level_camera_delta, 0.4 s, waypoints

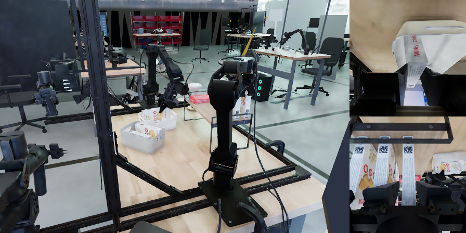R 233 318 997, -19 67 72, -96 0 -26, 33. L -87 489 1277, -46 86 -21, 42 1 -91, 21. Camera 572, 0 38 93, 100 0 0

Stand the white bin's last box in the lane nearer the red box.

R508441468500500500501 L538376476472524476495
